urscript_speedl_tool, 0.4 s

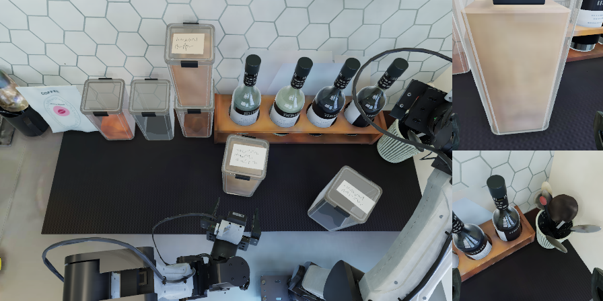R 392 456 293, 40 64 66, 86 -2 -50, 98. L 57 773 186, 27 17 95, 96 -3 -27, 98. Camera 881, 4 91 41, 100 -4 0

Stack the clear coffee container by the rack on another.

speedl(in_tool([0.000, 0.000, 0.002, 0.01, 0.00, 0.00]), a=5) # right
rq_move(0) # right
speedl(in_tool([-0.081, -0.006, 0.030, -0.05, -0.02, 0.05]), a=5) # left
rq_move(0) # left
